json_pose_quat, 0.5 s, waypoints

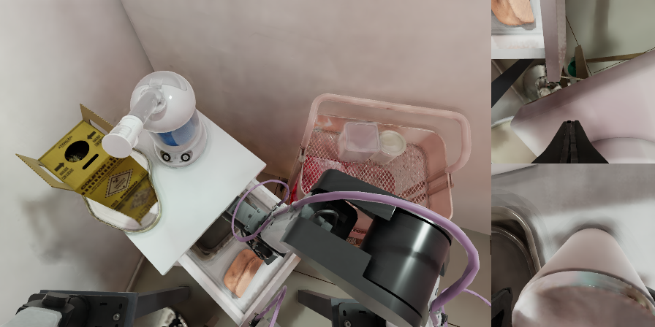R 186 -53 97, 14 11 -98, -75 -63 -18, 89. L -66 -17 233, -1 1 -100, -65 -76 0, 0. Camera 83 -38 812, 40 3 -92, 3 -100 -2
{"right": {"position": [0.186, -0.053, 0.097], "rotation": [0.078, -0.903, 0.420, -0.042], "gripper": 0.089}, "left": {"position": [-0.066, -0.017, 0.233], "rotation": [0.001, -0.938, 0.346, 0.005], "gripper": 0.000}}

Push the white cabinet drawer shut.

{"right": {"position": [0.186, -0.059, 0.206], "rotation": [0.071, -0.904, 0.420, -0.044], "gripper": 0.090}}
